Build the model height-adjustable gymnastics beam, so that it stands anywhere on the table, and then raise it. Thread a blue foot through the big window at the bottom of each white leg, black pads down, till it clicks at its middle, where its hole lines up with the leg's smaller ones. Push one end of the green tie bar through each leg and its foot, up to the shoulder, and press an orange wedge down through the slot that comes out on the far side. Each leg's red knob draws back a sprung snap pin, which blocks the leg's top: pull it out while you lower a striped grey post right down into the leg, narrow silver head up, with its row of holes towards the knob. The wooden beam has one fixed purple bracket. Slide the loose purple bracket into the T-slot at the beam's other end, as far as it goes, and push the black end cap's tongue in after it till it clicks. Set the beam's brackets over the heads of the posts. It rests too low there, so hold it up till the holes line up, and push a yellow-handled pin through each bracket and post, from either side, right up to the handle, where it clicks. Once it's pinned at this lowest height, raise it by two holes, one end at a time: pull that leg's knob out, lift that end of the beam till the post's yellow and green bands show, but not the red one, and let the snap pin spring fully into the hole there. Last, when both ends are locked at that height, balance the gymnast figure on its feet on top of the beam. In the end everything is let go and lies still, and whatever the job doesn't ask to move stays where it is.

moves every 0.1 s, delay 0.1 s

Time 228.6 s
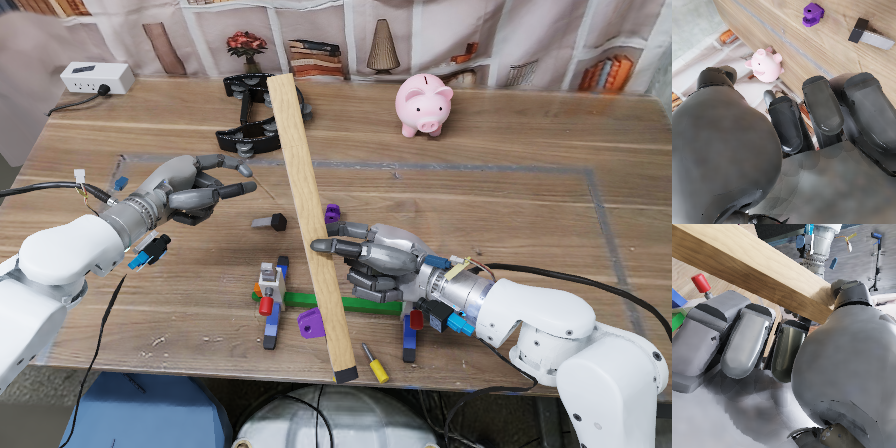C557 R489622322402482492519425437027e568644220 L463638358593535511473545585039e387624234

L518522513505511516500
L519522513505511516500
L520523512505511515500
Re515496502 L521524512504511515500
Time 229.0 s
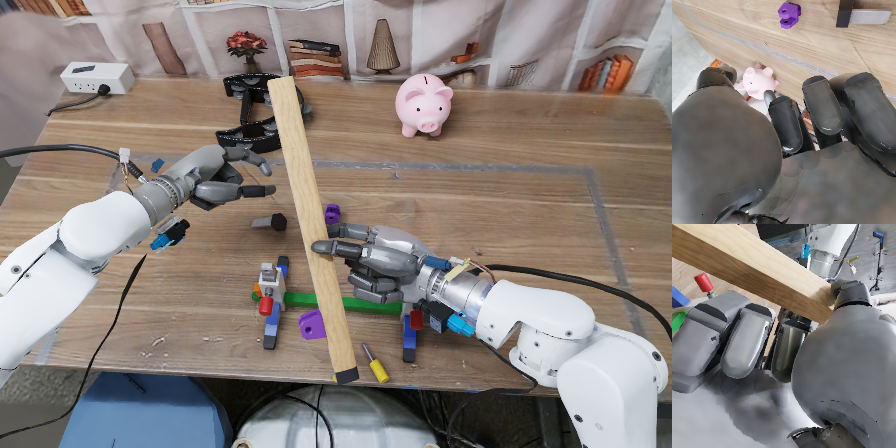C557 R489623322402482492519425437027e569643219 L469646364583555503477531592039e386620245

Re516495502 L521525512504511516500
L522524512505511516500
L523525511505512515500
L523526510504512515500
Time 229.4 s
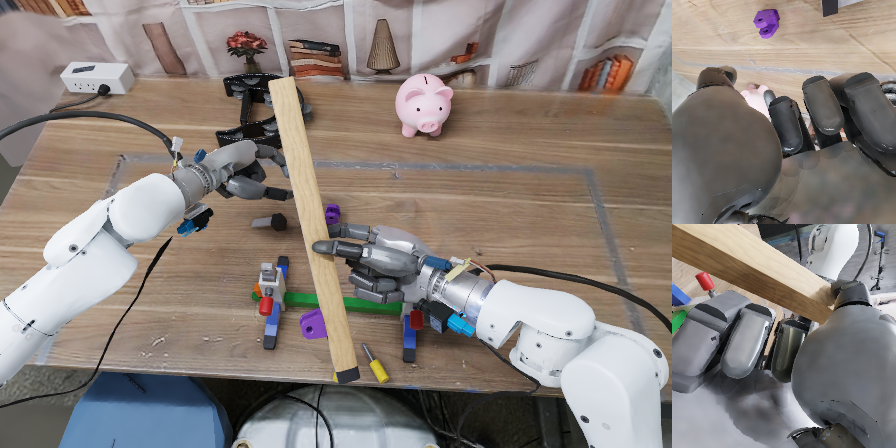C557 R490623322402483492518424437027e573642219 L476656369568573497485518597039e389618257

L520527510505511515500
Re514495502 L520527509505511515500
Re515495502 L518527506504510515500
L516523505504509513500
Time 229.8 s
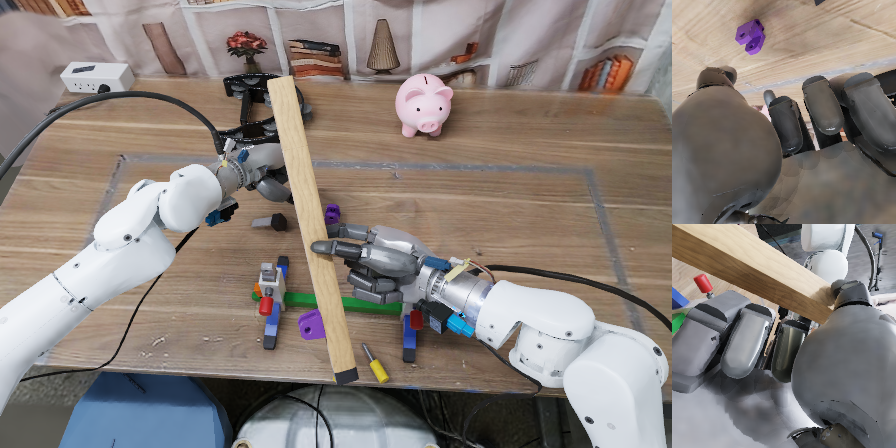C557 R489623322402482492519424437027e575641220 L483666374550587495497508600039e395617267

L513518503503507510500
L510516502502506508500
L508513501501505507500
Re512495502 L507511500501505506500
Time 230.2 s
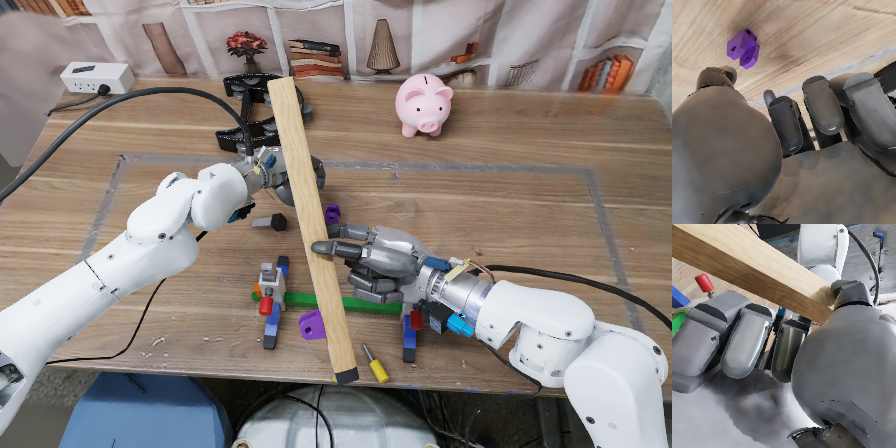C557 R489623322402482492519424437027e576641220 L487673376537593496505503600039e399616272

Re512495502 L506509500501504505500
L505509500501503504500
L505508500501503504500
L504506499501502503500
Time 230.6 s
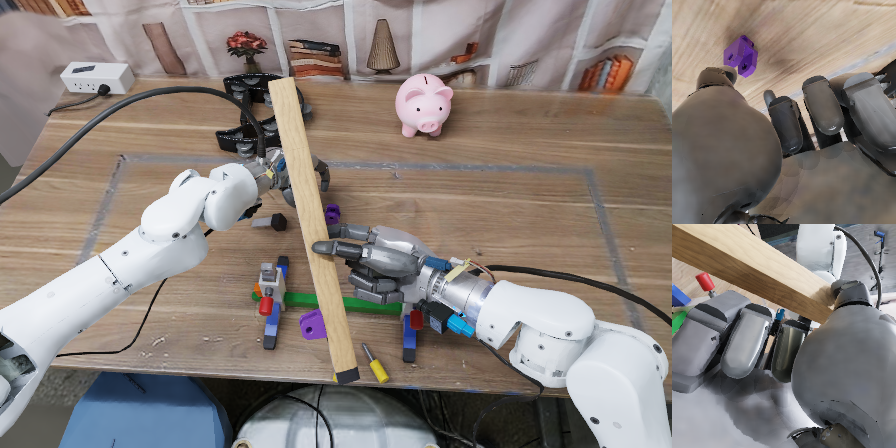C557 R490623322402483492518424437027e578640220 L488676377530595496510501600039e402616275

L504505499501502503500
L505507499501503503500
Re508496502 L504505499500503502500
Re508496502 L503503499
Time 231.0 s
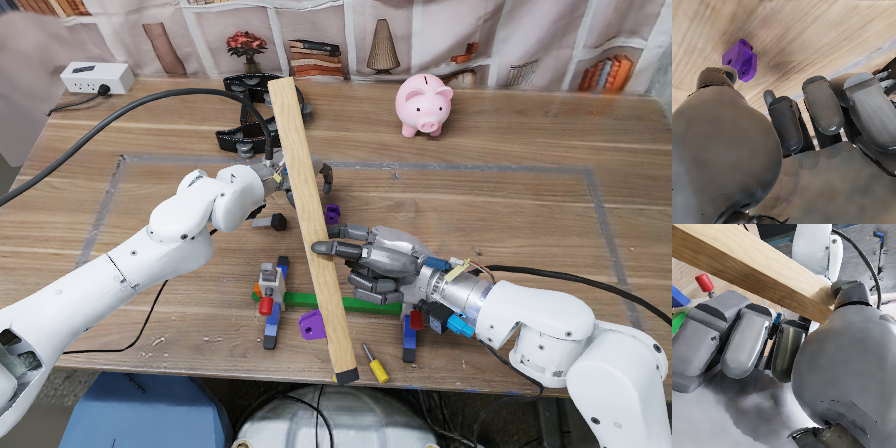C557 R489623322402482492519424437027e579640220 L489678377526597497513500599039e403616276

L502501499
L502501498
L502501498
L502501498
L502501498
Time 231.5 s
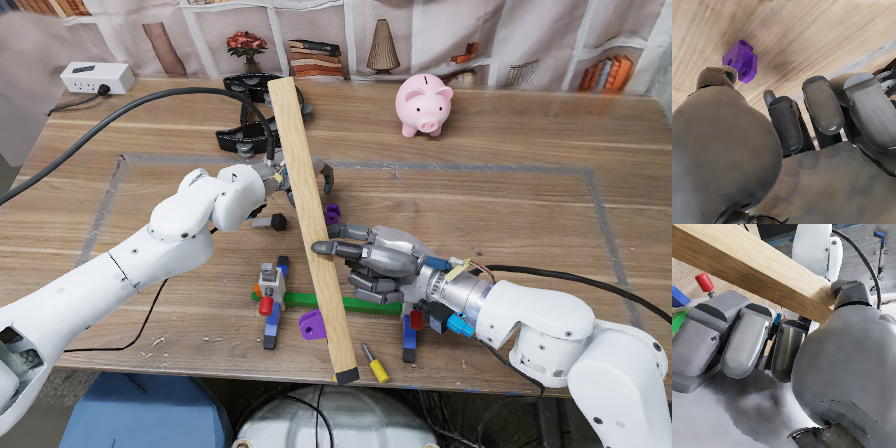C557 R489623322402482492519424437027e580639220 L489679377526597497513500599039e403615276

hold
hold
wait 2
L505513498
L510526497
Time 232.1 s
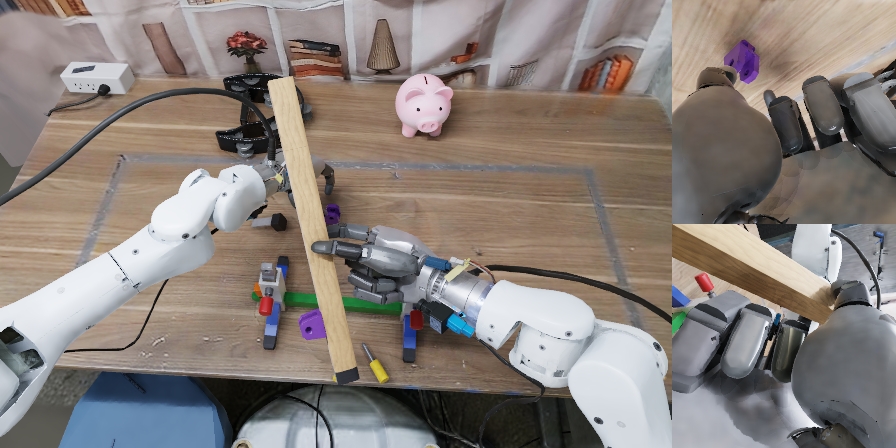C557 R489623322402482492519424437027e581639220 L490679377526597497514500599039e404616276

L508528495
L504522497
L501514501
L501511500
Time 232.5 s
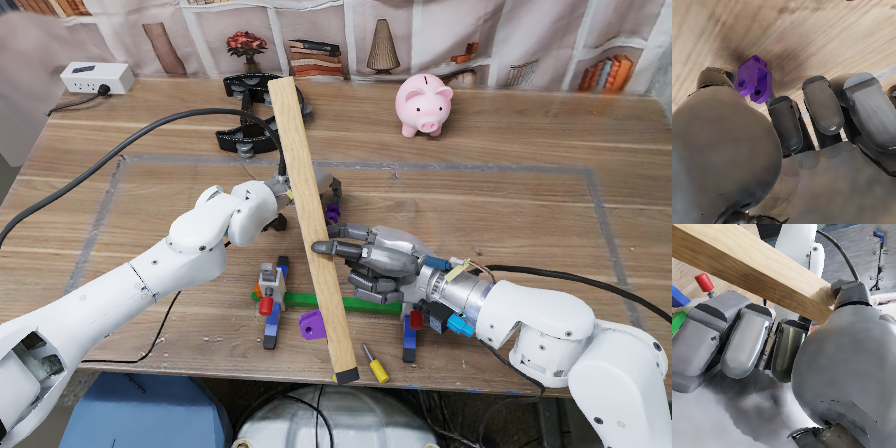C557 R489623322402482492519424437027e581639220 L494688376526597496514500599039e407619276

L500507499500499500491
L500504500500499500491
L499501500
hold
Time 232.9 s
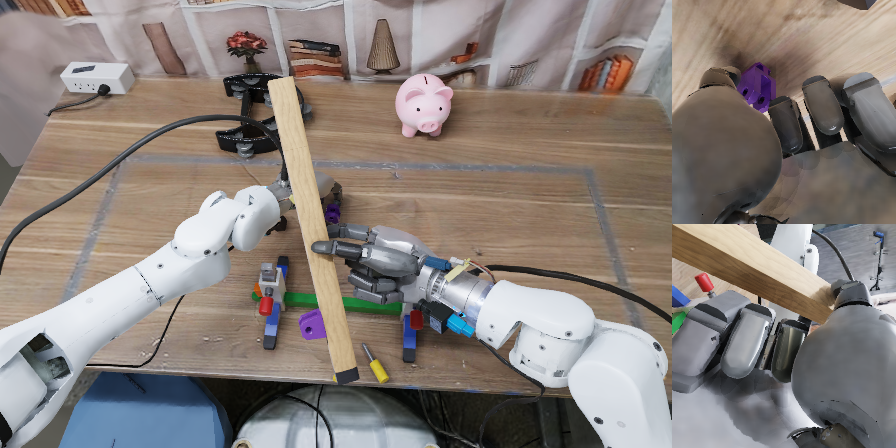C557 R489623322402482492519424437027e581639220 L494690375526597496513500599032e408619276

L498501501
L497501501
L498501501500500500469
L499500501500500500469
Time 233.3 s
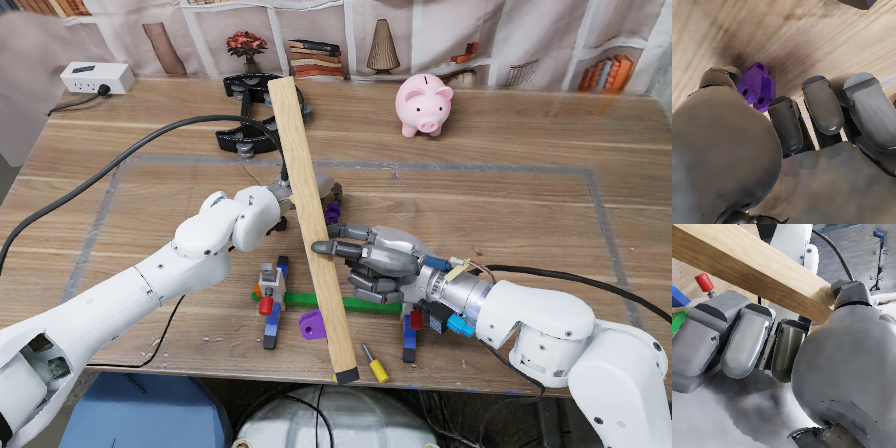C557 R489623322402482492519424437027e581639220 L494690375526597497513500599029e408619276

L499500501500500500477
L499500500500500500477
L499500500500500500477
L499498500
L500496500
L501481500
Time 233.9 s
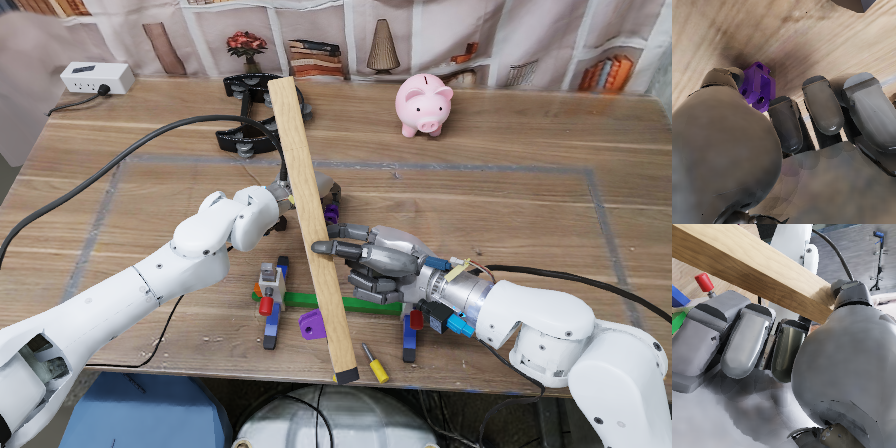C557 R489623322402482492519424437027e581639220 L493690375525597497513500599026e408619276

L502467501
L502467503
L502476503
L501489500
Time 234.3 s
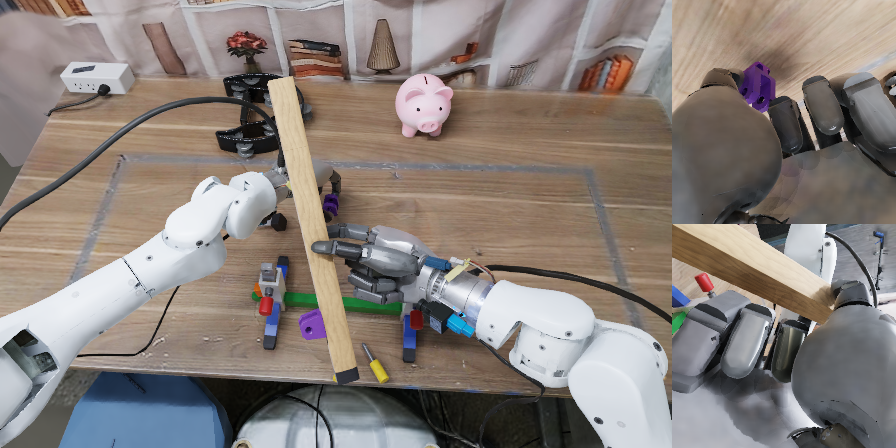C557 R489623322402482492519424437027e581639220 L493681375525597496513500599026e406617276

L502495501
L501498501
L501498501
L501498500
L501498500
L501498501
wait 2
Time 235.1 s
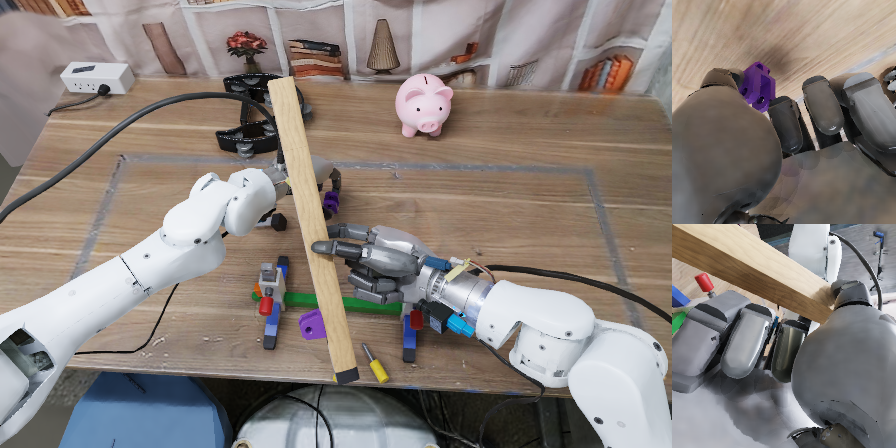C557 R489623322402482492519424437027e581639220 L494679375525597497513500599026e405617276

hold
hold
L499491499499498492490
L497482498498496484490
L492478500498495482490
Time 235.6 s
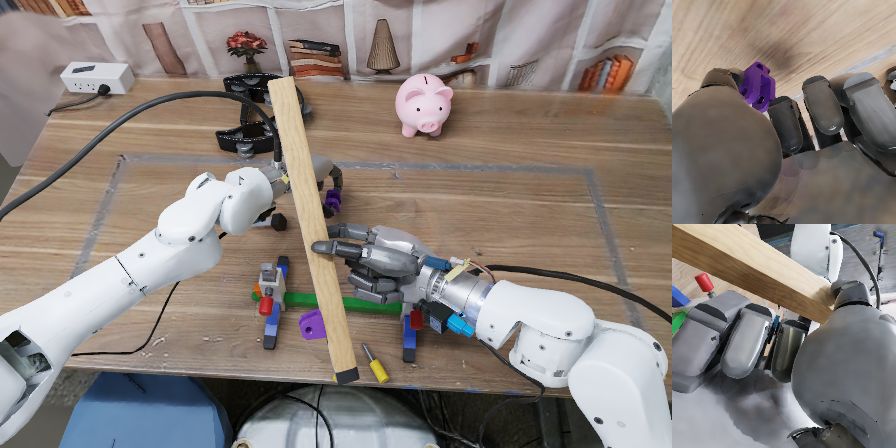C557 R489623322402482492519424437027e581639220 L494676375533594495512501599026e404617275

L492477499497495482490
L491476499498495482490
L490476500498494482490
L489476499497494482490
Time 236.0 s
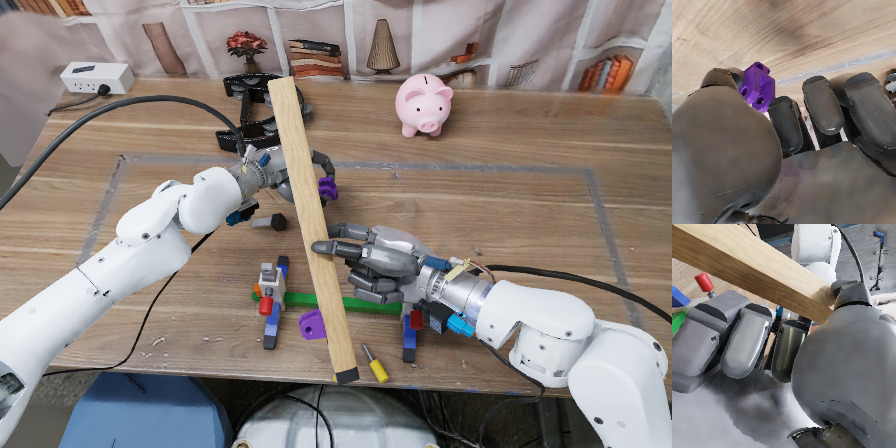C557 R489623322402482492519424437027e581639220 L492666375558581494505504600026e399619269

Re506497502 L490475499497494482490
Re506497502 L488475499497493482490
L488475498497493483490
L488475498497493483490
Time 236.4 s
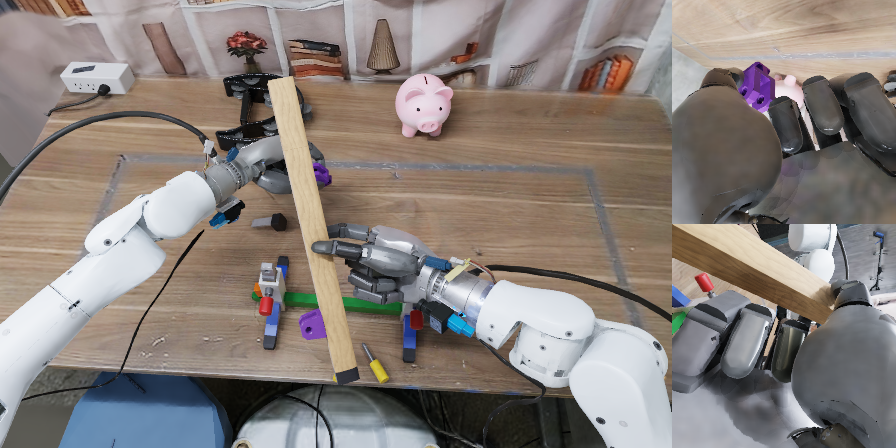C557 R490623322402482492519424437027e582638220 L488656374578563496498509600026e395621262

L488474499497493483490
L487474498496492483490
L488473498496492483490
L488474497495492483490
